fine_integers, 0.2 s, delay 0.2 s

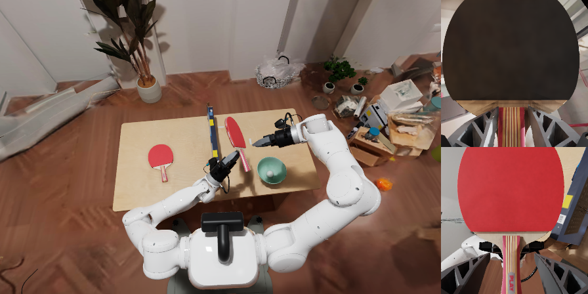R 405 -165 429, 3 87 -50, 37 -47 -80, 47. L 404 -90 386, 48 -64 61, -38 47 80, 27. Camera -89 20 1301, 50 -3 -87, -4 -100 1
40534,-16478,42908,-20684,-3815,-2662,4718,40436,-8968,38572,8922,2872,6175,2664

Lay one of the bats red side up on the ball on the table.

40611,-13517,41363,-20786,-4077,-2216,4610,40444,-8967,38570,8920,2874,6169,0
